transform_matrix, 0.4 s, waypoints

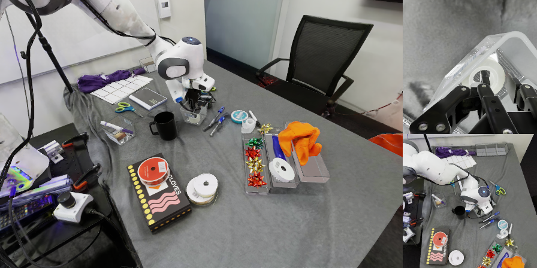R 655 -62 31, 0 11 -99, 30 95 11, 27. Camera 261 -728 607, 40 62 -68, 81 -59 -6
matrix: -0.955 0.296 0.002 0.655 0.295 0.949 0.115 -0.062 0.032 0.110 -0.993 0.031; gripper: 0.027

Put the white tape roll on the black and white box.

matrix: -0.953 0.302 0.003 0.655 0.302 0.953 0.020 -0.070 0.003 0.020 -1.000 0.026; gripper: 0.000
